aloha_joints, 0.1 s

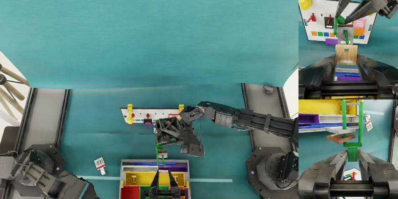R joints -23 2 19 42 50 -141, 75 -22 200, -30 57 -76, 0 80 60, 15. L joints -24 49 -30 70 108 -120, -24 -33 174, 98 0 -21, 2 -100 9, 29. Camera -147 -4 1031, 42 3 -91, 2 -100 -2
[-0.423, 0.850, -0.529, 1.226, 1.892, -2.086, 0.48, -0.397, 0.031, 0.326, 0.737, 0.873, -2.466, 0.25]

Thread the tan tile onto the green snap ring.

[-0.420, 0.845, -0.528, 1.230, 1.889, -2.086, 0.30, -0.402, 0.031, 0.326, 0.737, 0.871, -2.465, 0.00]
